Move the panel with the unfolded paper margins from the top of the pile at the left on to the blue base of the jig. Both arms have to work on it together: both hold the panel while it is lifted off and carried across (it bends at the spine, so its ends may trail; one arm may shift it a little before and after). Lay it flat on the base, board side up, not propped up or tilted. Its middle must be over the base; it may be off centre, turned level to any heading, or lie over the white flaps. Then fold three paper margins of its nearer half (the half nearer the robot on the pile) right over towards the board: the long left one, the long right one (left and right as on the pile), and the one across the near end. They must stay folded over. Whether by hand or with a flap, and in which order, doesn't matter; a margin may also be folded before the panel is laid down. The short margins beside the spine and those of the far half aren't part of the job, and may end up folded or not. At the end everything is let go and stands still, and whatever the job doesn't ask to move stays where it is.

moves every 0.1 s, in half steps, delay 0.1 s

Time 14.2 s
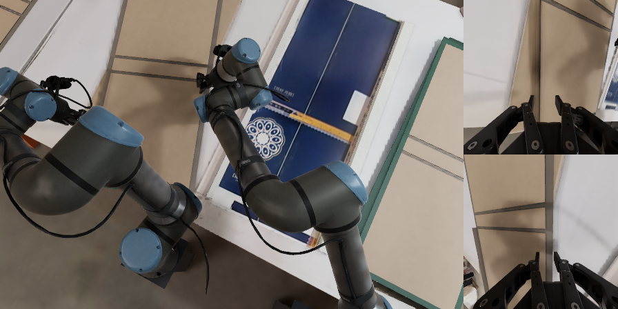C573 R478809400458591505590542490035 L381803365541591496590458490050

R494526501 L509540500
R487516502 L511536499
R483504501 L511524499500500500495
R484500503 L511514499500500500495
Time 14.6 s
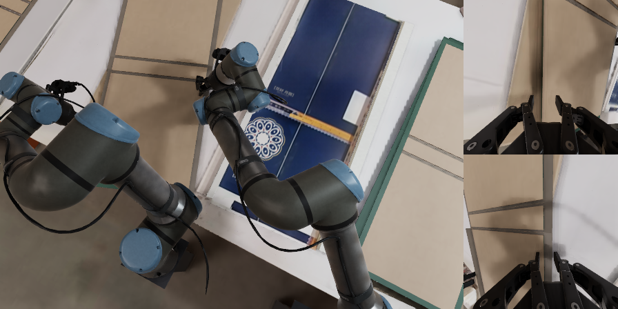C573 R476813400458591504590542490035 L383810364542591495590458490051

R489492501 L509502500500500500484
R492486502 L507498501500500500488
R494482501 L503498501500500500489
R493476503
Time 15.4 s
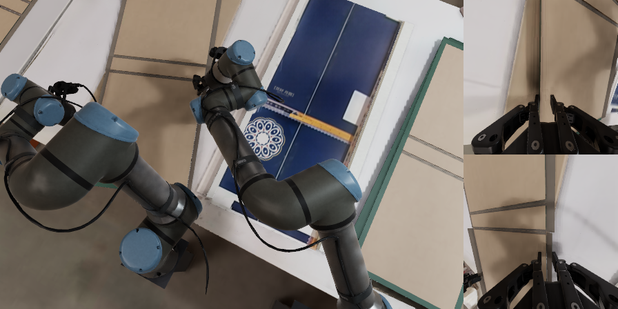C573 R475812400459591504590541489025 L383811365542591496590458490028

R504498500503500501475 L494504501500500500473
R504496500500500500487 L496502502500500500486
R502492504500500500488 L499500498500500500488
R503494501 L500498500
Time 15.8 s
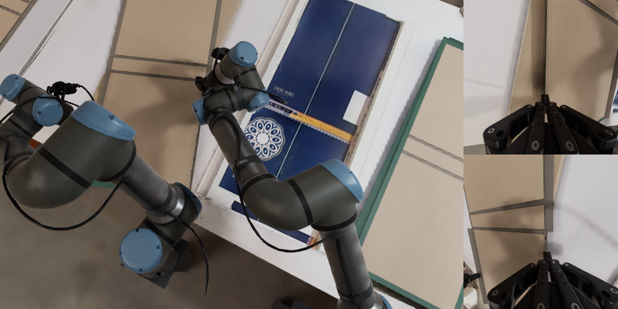C573 R476812400458591504590542490003 L381812365542591496590458490003

R503486501500500496500 L500488500500500504500
R503474501500500491500 L501476502500500509500
R503452505499500483500 L502460504501500517498
R502440508499500479498 L502450504501500521498
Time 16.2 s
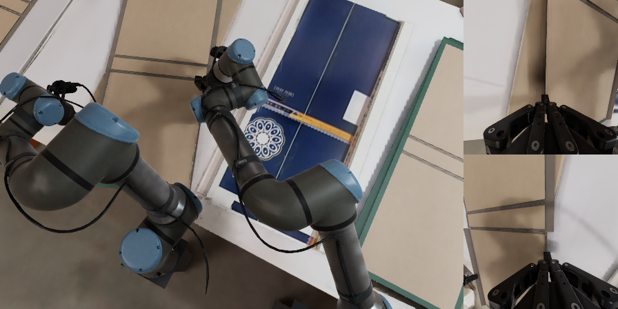C573 R476810400462592503592538489002 L382809365539592496591461490003

R504428513499500474498 L504440509503500525498
R506428517499500474498 L507436514502500528498
R509436523499502479497 L509444520502500523498
R509452520498502481497 L509452518501500521498
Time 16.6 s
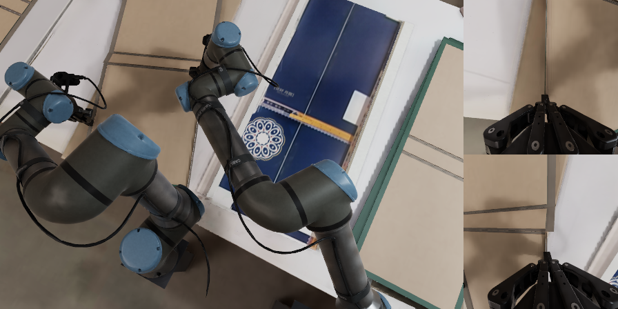C573 R476798402476597502597524489002 L383799367524597498596475489003

R509464520499500485497 L509466518501502515498
R509468520499500485498 L507470519502502514498
R507484514500500491498 L506484513502500508498
R503492507 L501492506
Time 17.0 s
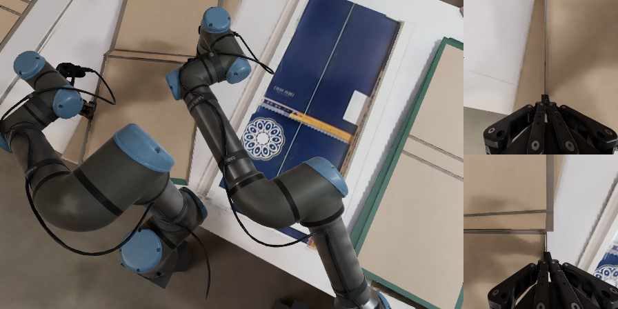C573 R478790406487599501598513489002 L384792370514599499598486488003

hold
hold
hold
R512498497 L506500499498502501498
R521498492500502500498 L515500499
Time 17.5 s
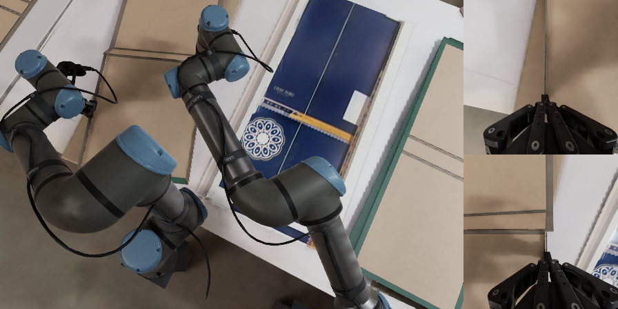C573 R478791406487599501598513489002 L385792370514599499598486489003

R548498479499506498498 L538500500499506503498
R565494473500510496498 L555500500500508504498
R597494458499514494497 L582498501501514506498
R614494452501516493497 L598498497502516508498
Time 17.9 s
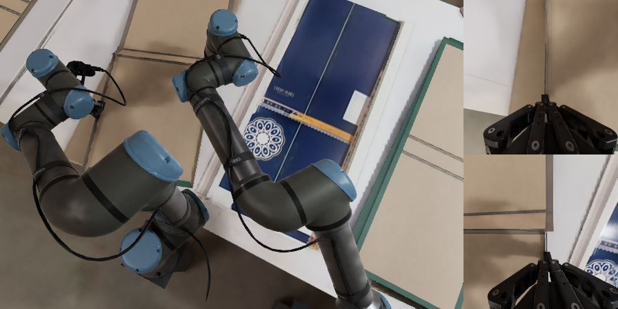C573 R487791402489599501598511484002 L392792370512599498598488485003

R629494445498516492498 L613498495502516508498
R628494448500514491498 L615500494502514508498
R628494448498514492498 L616500493502514508498
R630496447498514492498 L618500492503514507498
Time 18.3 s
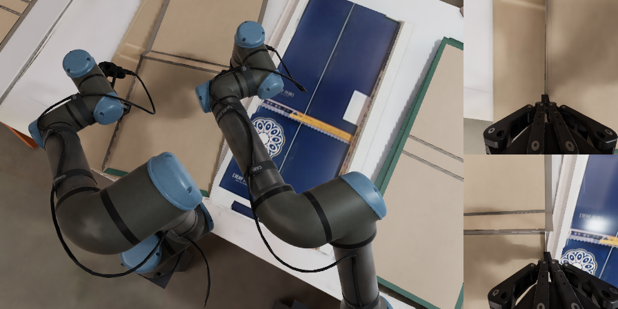C573 R512791391495600501597505474002 L414792369506600498596494474003

R628494448498512492498 L621498489504512509498
R629496450498510492498 L622498486503510507498
R629496450499510494498 L625498483502510508498
R629496450500510496498 L625500483500510504498
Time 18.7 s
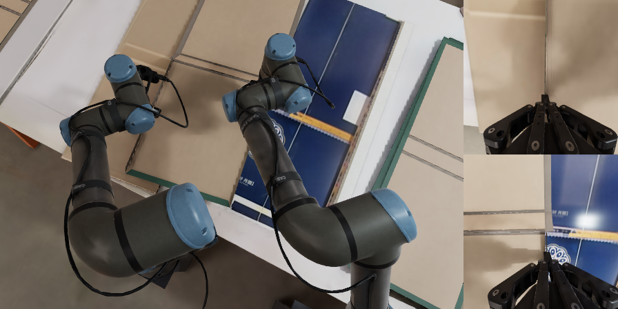C573 R535791381499600499595500467002 L437792367501600500594499467003

R631496450501510497498 L627500479502508504498
R632496452500508500498 L627498479500508500498
R633498454500506500498 L630498475500506500498
R635498453500506500498 L632498475500506500498
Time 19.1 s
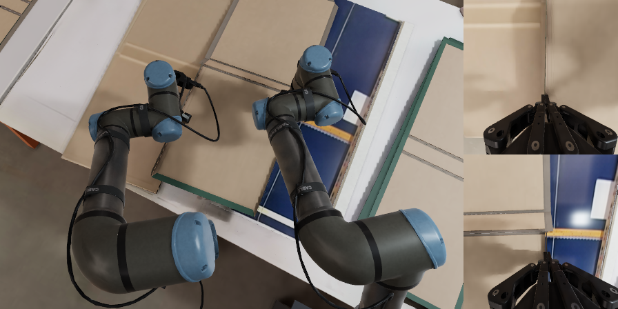C573 R559791372500600499593500462002 L460792363500600500593500462003

R635498453 L633500472500504500498
R636496455500504500498 L633498472500506500498
R637498457 L637498470
R639498458502504499498 L637498468
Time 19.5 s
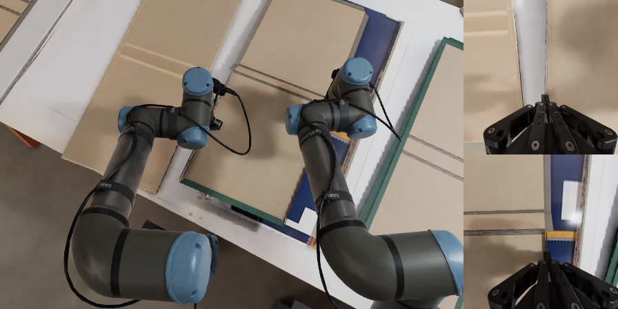C573 R580791365500600499592499460002 L481792359500600500592500460003

R621502465 L619504472
R599502470 L599506475
R565510482 L566514484
R545518487 L544520490
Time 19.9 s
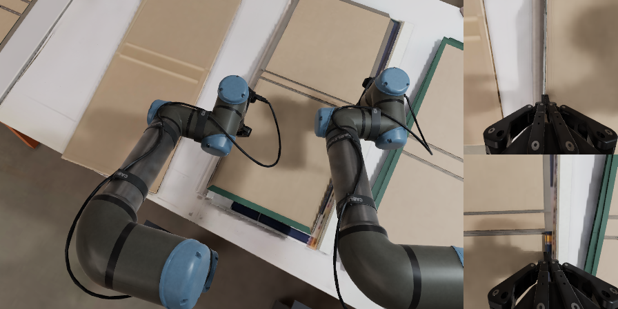C573 R602792359500600500591499459002 L503793353500600500591500459003

R519534493 L518534496
R508546494 L506544495
R499554494 L499552494
R497556495 L498554492
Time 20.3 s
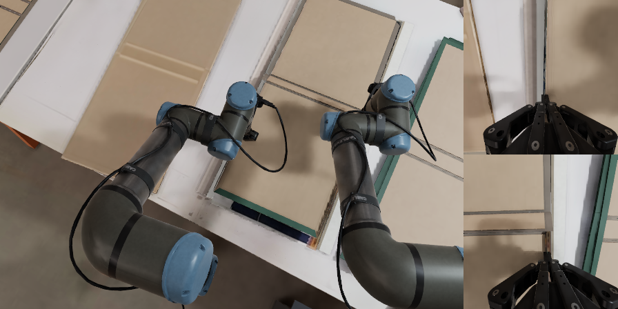C573 R605799358501600500591500459002 L505800353500600500591500459003

R494552487 L494550487
R492546484 L492546484
R492538479 L491538480
R491534480 L491534480
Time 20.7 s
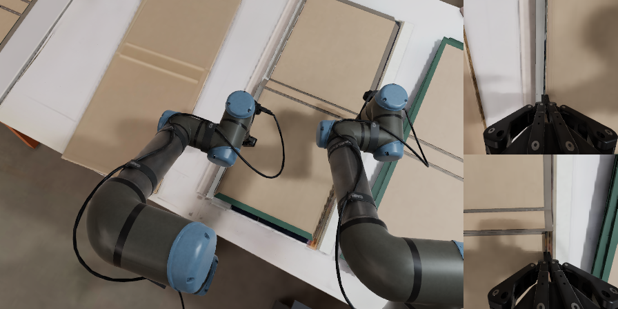C573 R604807355501600500591499459002 L504808350500600500591500459003

R492528484 L492526484
R495522489 L495522489
R498512496 L498512496
R498506496 L499506498
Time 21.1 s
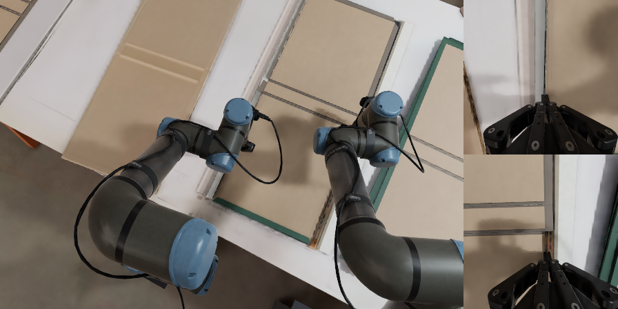C573 R603811353501600500591499459002 L503811348500600500591500459003

hold
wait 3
R499504498 L499504498
R499506498 L499506498
R498508496 L498508496
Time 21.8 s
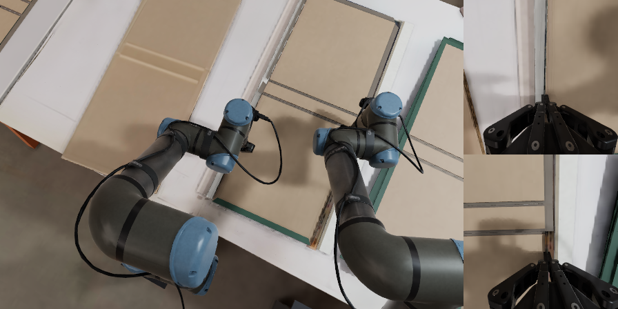C573 R602812353501600500591499459002 L503812348500600500591500459003

R498510496 L498508496
R495508498498500501515 L502506495500502500516
R492506502498500501515 L506504495500502500516
R481504507500500500533 L517504490500500500533
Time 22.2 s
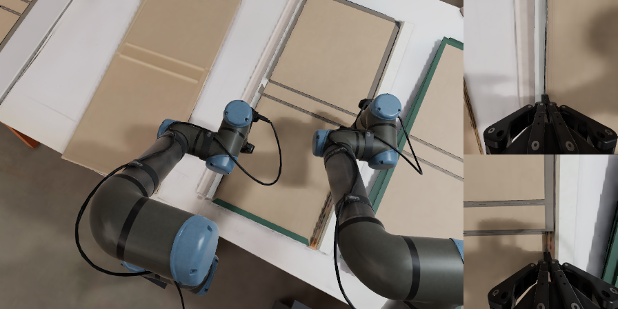C573 R602813353501600500591499459008 L503813348500600500591500459008

R475504512500500500522 L525504488500500500522
R469504515500500500517 L531504485500500500517
R471504514500500500506 L530504488500500500505
R475504512 L527504487
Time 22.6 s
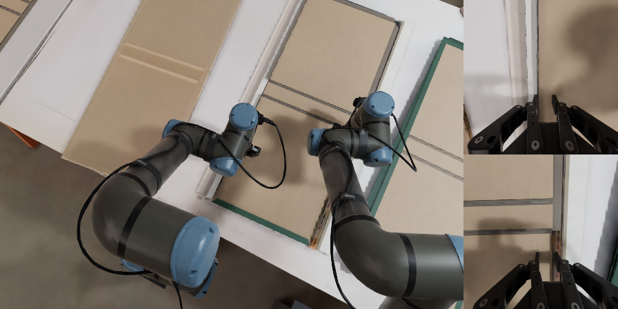C573 R597813355501600499591499459035 L508814345500600500591500459036

R479504512 L523504489
R485504510 L518504491
R486502509 L514504493
R492502506 L509502496
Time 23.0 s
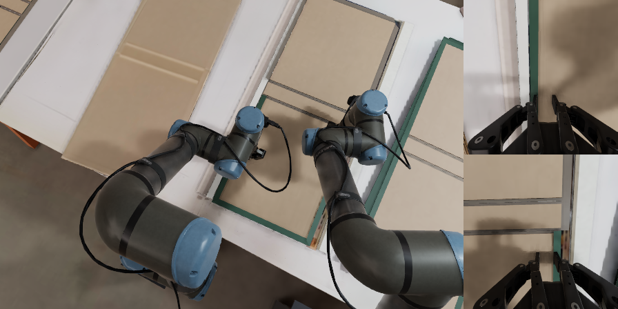C573 R594814356501600500591499459035 L511815344500600500591500459036

R495502503 L507502497
R497502504 L504500498
hold
hold
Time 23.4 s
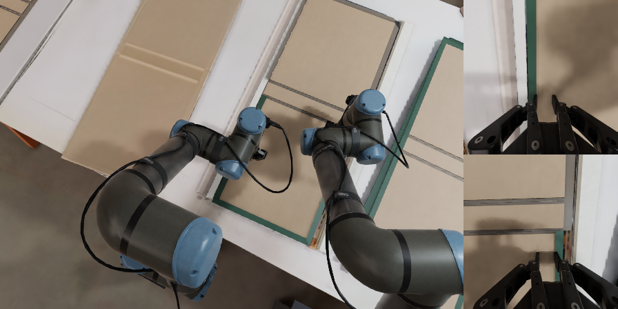C573 R593814357501600500591499459035 L512815343500600500591500459036

hold
hold
R501486502 L502486499
R500472500 L502472499
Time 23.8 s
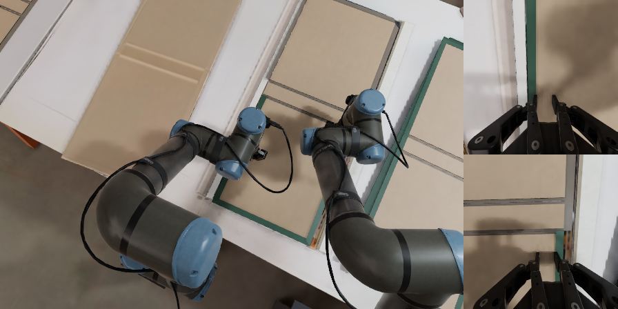C573 R593814357501600500591499459035 L512815343500600500591500459036

R502452499500500500514 L501452502500500500514
R502442499500500500514 L498444501500500500514
R505428497500500500529 L495430503500500500530
R509420496500500500518 L491422504500500500519
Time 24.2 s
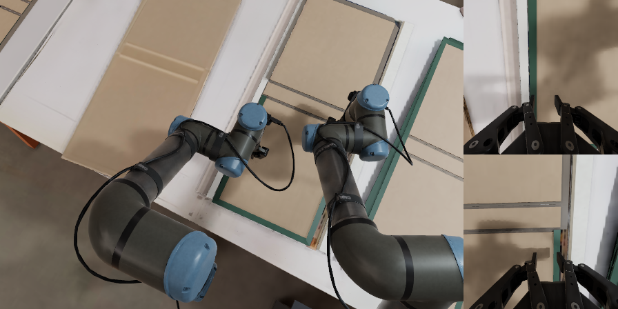C573 R593805357501600499591499459049 L512805343500600500591500459050

R513404494500500500538 L488408508500500500539
R513396496500500500525 L488400508500500500526
R509428496500500500522 L492434506502500499522
R504468498501500502510 L496472502502500499510
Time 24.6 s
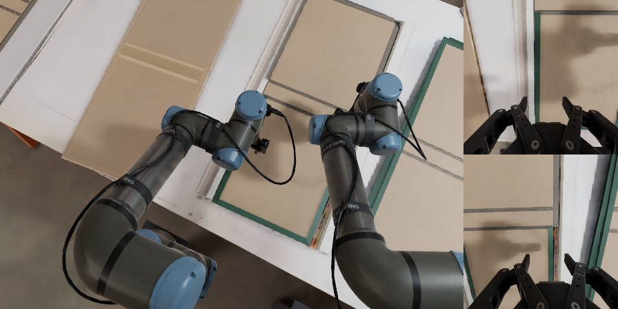C573 R595790356501600499591499459082 L510790344500600500591500459083

L498502501
hold
hold
hold
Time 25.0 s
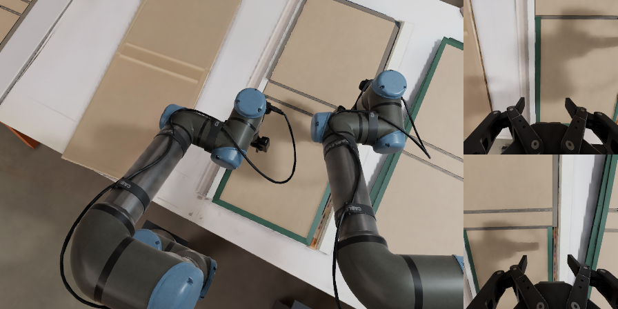C573 R595788356500600500591500459087 L510789344500600500591500459088

hold
hold
hold
hold
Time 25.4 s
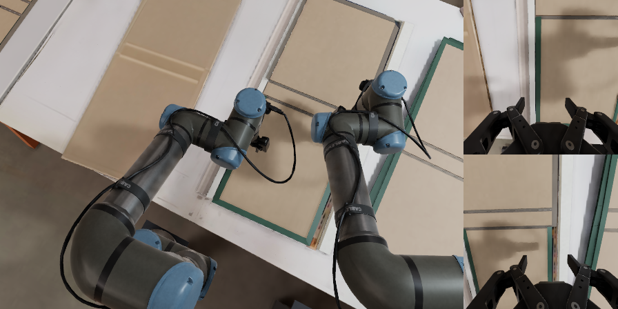C573 R595788356500600500591500459087 L510789344500600500591500459088

hold
hold
hold
hold
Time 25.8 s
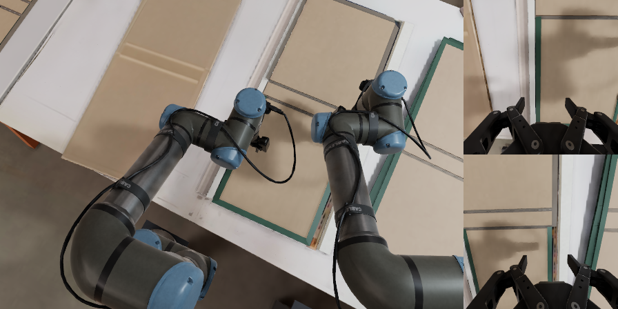C573 R595788356500600500591500459087 L510789344500600500591500459088

hold
hold
hold
hold
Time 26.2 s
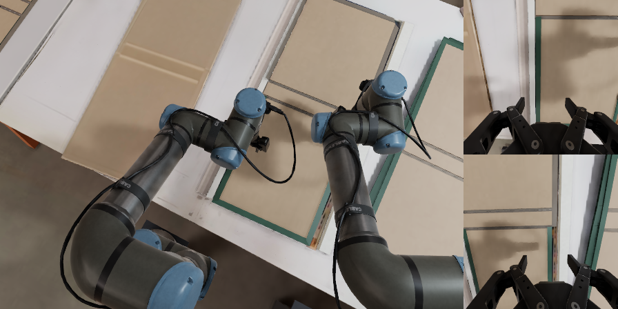C573 R595788356500600500591500459087 L510789344500600500591500459088

done
